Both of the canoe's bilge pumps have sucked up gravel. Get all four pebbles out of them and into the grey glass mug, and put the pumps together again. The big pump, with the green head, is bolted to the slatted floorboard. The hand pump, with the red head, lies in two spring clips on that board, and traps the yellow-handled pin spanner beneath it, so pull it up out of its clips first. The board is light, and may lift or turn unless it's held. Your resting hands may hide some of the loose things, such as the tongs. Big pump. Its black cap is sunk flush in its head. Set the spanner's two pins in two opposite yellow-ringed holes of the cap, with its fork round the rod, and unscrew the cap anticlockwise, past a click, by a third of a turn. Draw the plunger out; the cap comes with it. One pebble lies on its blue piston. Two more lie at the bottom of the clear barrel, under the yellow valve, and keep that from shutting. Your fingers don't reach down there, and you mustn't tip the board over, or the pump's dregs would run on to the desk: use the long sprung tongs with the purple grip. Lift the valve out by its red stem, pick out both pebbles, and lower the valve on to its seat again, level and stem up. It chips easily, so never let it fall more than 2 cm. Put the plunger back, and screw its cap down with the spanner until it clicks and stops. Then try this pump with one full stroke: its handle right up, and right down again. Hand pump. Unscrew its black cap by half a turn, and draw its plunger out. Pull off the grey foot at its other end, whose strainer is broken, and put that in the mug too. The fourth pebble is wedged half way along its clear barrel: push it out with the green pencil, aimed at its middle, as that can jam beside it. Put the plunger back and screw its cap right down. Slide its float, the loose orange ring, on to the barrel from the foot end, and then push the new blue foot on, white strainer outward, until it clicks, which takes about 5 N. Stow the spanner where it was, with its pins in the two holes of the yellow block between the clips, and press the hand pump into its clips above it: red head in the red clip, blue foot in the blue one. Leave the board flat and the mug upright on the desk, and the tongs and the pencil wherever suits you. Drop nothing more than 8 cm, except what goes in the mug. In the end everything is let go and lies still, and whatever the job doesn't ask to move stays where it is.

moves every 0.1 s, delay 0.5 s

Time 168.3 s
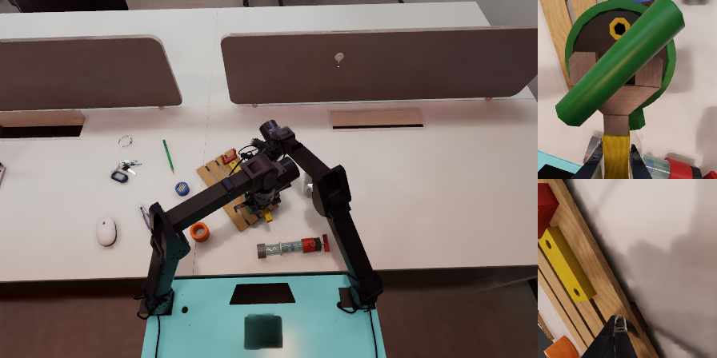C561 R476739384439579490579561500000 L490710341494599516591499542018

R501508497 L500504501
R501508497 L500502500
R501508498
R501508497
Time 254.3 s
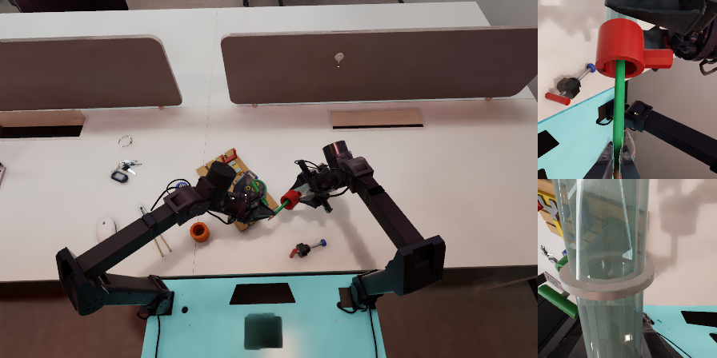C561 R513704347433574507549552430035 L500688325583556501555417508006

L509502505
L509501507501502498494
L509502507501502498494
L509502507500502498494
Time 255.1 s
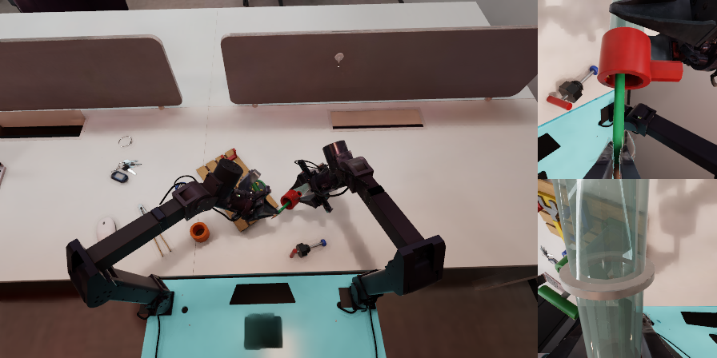C561 R513704347433574508550551430035 L503691327581558499558419509006

L507500505
L506500504
L506499504
L506500504
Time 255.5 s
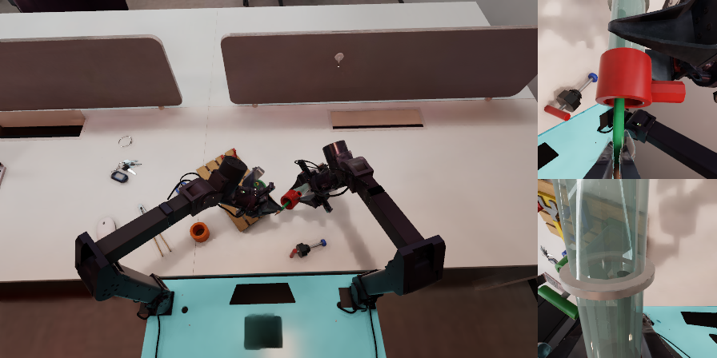C561 R513704347433574508550551430035 L505693331582558499557419509006

L506500504
L505499502
L504497500500502497494
L503496499500502498494
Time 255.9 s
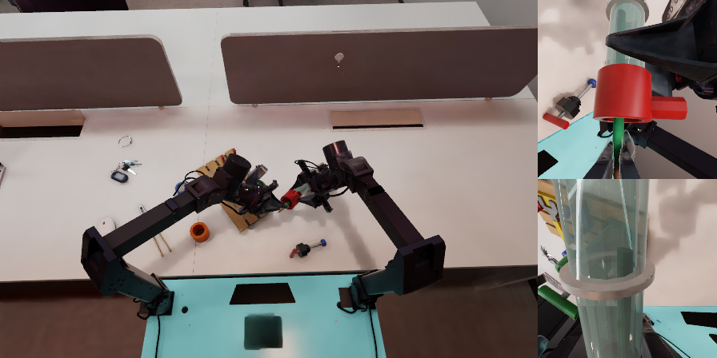C561 R513704347433574508550551430035 L507695333582558499558419509006

L502497499
L501498498
L501498497
L501498497
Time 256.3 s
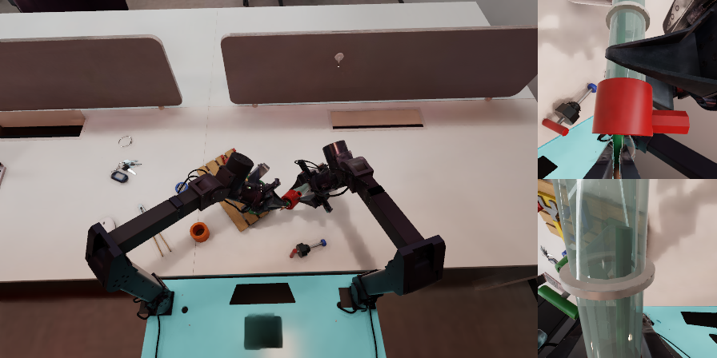C561 R513704347433574508550551430035 L508696335582558499558419509006

L501498498
L501498498
L501498498
L501499497
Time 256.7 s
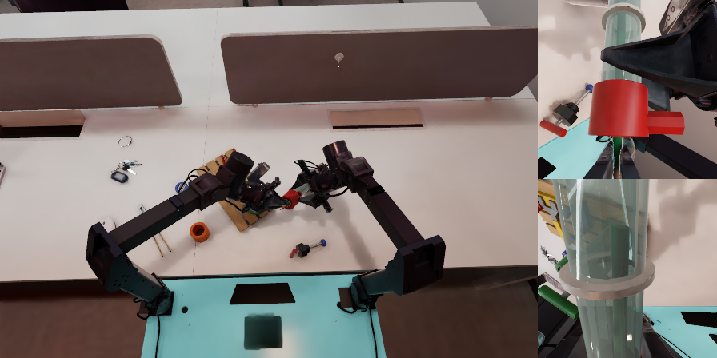C561 R513704347433574508550551430035 L509695335582557499557418508006

L501499497
L501499498
L500499498
L492493487
L483486477
L480483474
L480485474
L479487472
L480488474
L480487475
L478488474
L479488475
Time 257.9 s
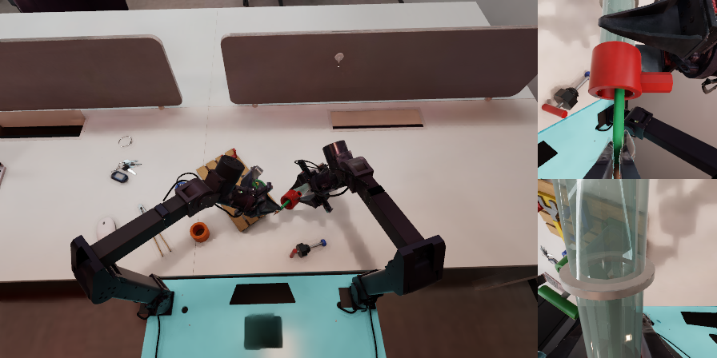C561 R513704347433574508550551430035 L503690328583556499556417507006

L480489475
L479489474
L480489475
L488495485
